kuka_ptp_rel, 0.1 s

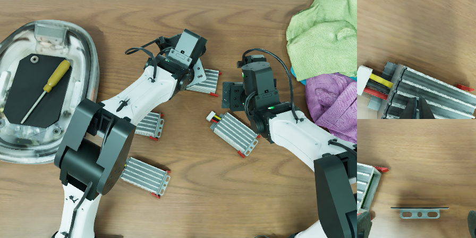R joints 18 100 50 0 9 11, 415 -151 58, 65 4 -76, 5 -100 -1, 87. L joints -31 125 90 -26 -3 -47, 461 -9 47, 46 -20 -86, 23 -91 34, 3. Camera 30 27 906, 33 -1 -94, 0 -100 1

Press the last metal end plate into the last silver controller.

R: PTP_REL {A1 -0.11, A2 0.73, A3 0.32, A4 0.20, A5 -0.07, A6 -0.06}
R: GRIP(87.6)
L: GRIP(3.6)
